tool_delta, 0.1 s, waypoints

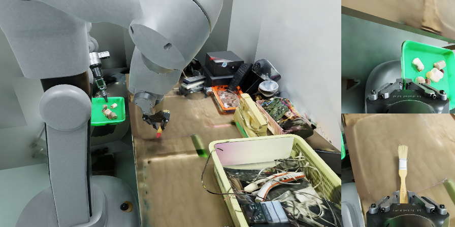R -40 551 763, 9 86 50, 98 0 -18, 17. L -325 632 1117, 32 81 -49, 16 -56 -81, 5. Camera 600, 0 54 84, 100 0 0

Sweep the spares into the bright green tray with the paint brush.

R500499499500500500483 L505520477500500500495
